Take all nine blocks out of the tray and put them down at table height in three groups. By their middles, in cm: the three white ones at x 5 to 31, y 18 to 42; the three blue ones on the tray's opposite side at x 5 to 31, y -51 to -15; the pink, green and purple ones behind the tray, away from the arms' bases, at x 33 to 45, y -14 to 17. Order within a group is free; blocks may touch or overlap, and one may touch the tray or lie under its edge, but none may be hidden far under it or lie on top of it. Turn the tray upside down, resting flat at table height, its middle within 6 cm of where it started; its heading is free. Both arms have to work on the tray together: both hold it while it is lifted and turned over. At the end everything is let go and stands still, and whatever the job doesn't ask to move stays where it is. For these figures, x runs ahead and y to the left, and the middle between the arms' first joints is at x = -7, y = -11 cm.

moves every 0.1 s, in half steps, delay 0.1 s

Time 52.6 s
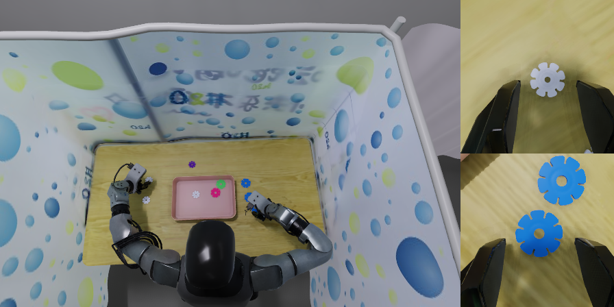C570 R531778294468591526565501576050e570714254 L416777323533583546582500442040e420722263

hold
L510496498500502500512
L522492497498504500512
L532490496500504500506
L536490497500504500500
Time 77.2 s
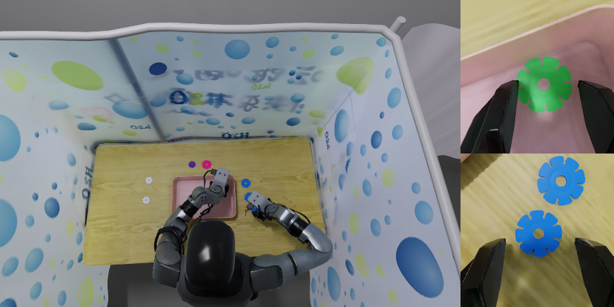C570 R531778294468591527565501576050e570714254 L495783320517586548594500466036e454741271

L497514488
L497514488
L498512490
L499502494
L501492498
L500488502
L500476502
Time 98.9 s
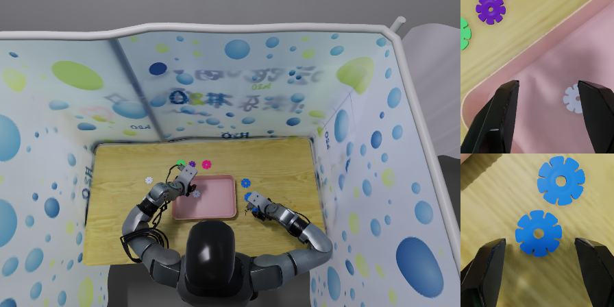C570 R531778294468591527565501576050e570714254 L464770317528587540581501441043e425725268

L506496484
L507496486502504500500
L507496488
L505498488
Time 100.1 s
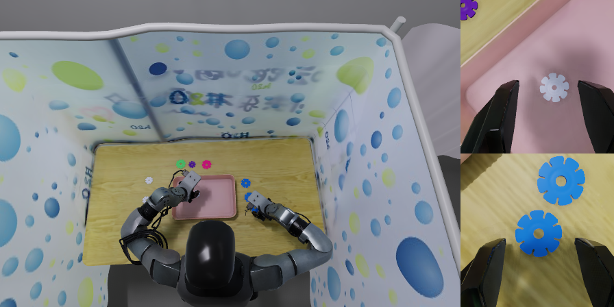C570 R531778294468591527565501576050e570714254 L468770311531587538578500437043e425726266

L502498493
L502500491
L502500491
L504500491500502500500
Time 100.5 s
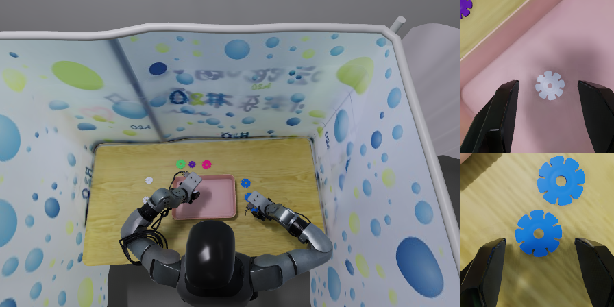C570 R531778294468591527565501576050e570714254 L468770310531587538577501436043e424726266

L504498493
L502500493
L500500494
L501500496
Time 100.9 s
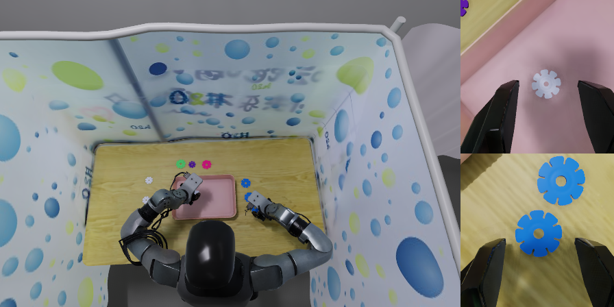C570 R531778294468591527565501576050e570714254 L469770309531587538576501435043e424726266

hold
hold
hold
hold
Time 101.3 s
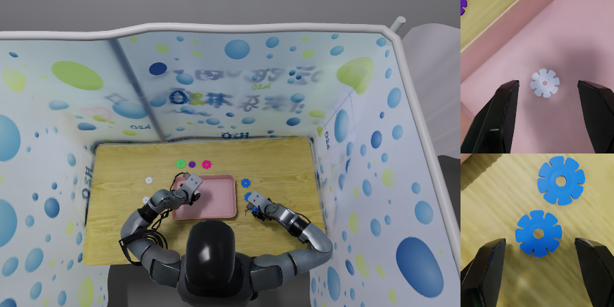C570 R531778294468591527565501576050e570714254 L469770309531587538576501436043e424727266

hold
L500512500
L500524498
L498532500
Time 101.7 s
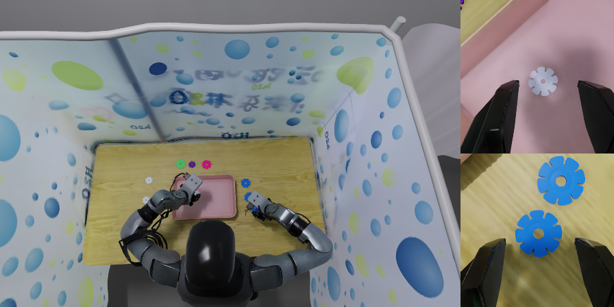C570 R531778294468591527565501576050e570714254 L469771308532587537577499436043e424727265

L499536502
L499536502
L499536502
L499536502
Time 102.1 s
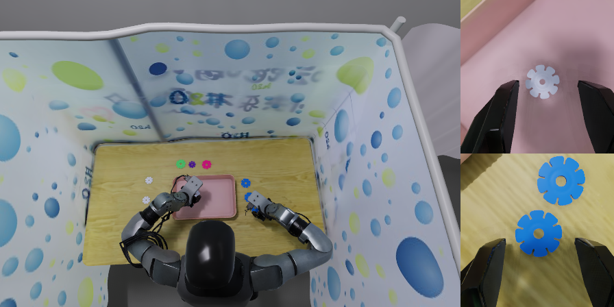C570 R531778294468591527565501576050e570714254 L469777308532587537577499436043e425729263

L499536502
L499530502
L498526500
L497522497
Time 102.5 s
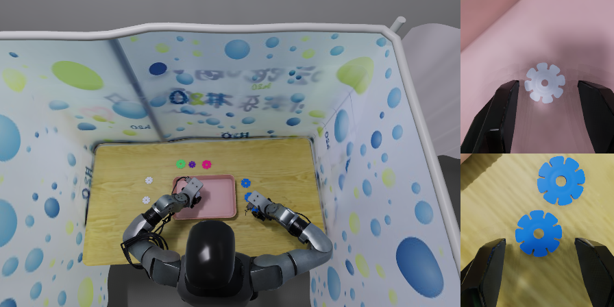C570 R531778294468591527565501576050e570714254 L469782308532587537577499436043e425731262

L496520493
L497512495
L496510493
L496510491497502503481
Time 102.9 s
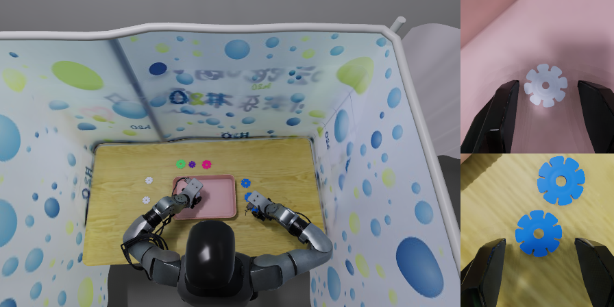C570 R531778294468591527565501576050e570714254 L469783309533586539577500436042e425732262

L496512491497502503481
L494510491497502503490
L494510491497502503494
L496510491497502503494
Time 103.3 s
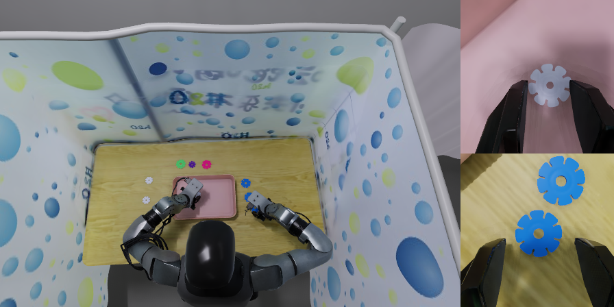C570 R531778294468591527565501576050e570714254 L469783309533586539577499436030e425732262

L496510493497502503494
L498498499499500502504
L501488504
L503484505
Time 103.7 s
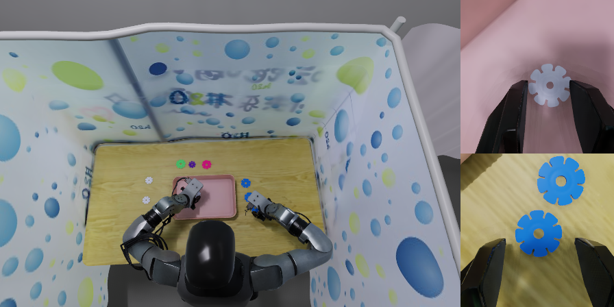C570 R531778294468591527565501576050e570714254 L468783308532587538576501435030e425731262

L505474505
L508462508
L509454510
L505452511
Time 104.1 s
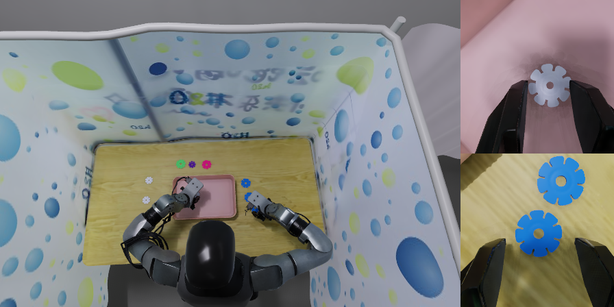C570 R531778294468591527565501576050e570714254 L468780308530588536576500435030e425730263

L506454509
L506452509
L506452509
L506456509
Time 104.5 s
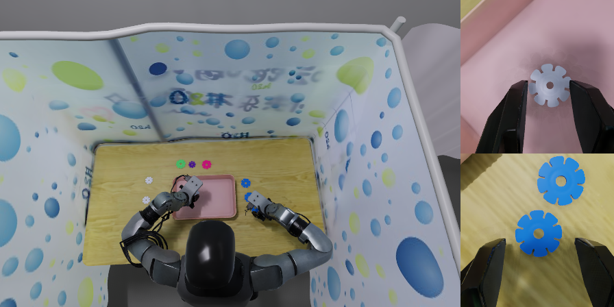C570 R531778294468591527565501576050e570714254 L468774308530588536576501435030e425728264

L506470507
L504480507
L504484509
L504486509
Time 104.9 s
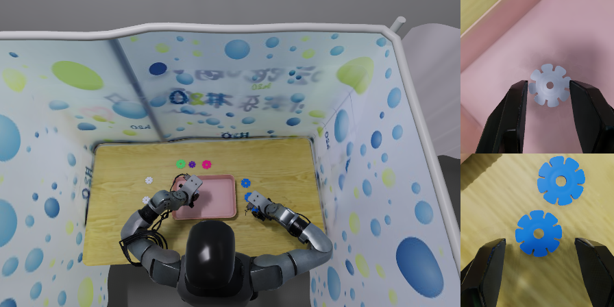C570 R531778294468591527565501576050e570714254 L468771308531588536576500435030e424727265

L504486509
L505486511
L506488509
L503492505
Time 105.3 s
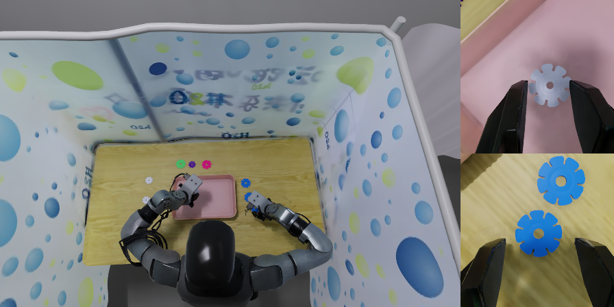C570 R531778294468591527565501576050e570714254 L469770309531587537576500435030e424727265

L502496501
L502498501
hold
hold
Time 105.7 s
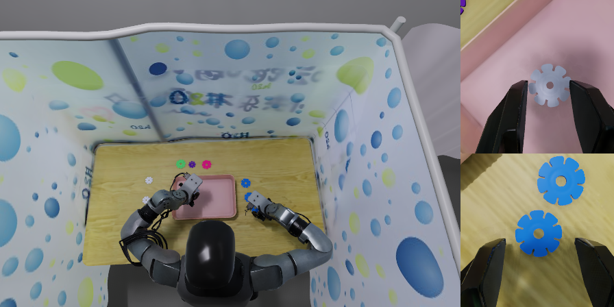C570 R531778294468591527565501576050e570714254 L469770309532587538576500436030e424727265

L488502501500500500490
L476502502
L466502504
L465500507
L466500504
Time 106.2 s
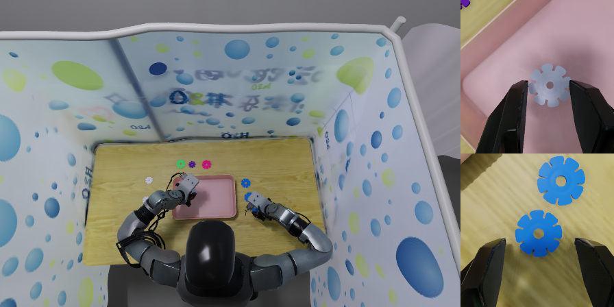C570 R531778294468591527565501576050e570714254 L464770309532587537576499436030e422725263

L464502505500498502490
L464502505
L464502505
L462502505
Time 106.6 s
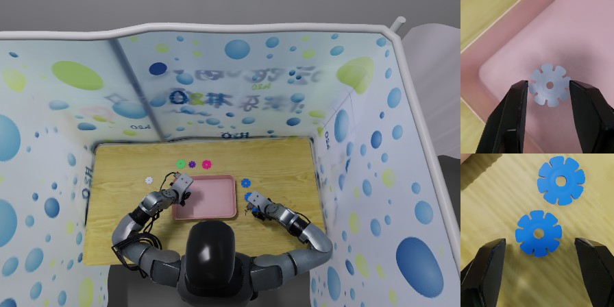C570 R531778294468591527565501576050e570714254 L459770309532587537577499436030e419722261

L463502507
L461502508502496501490
L460504506
L462502503
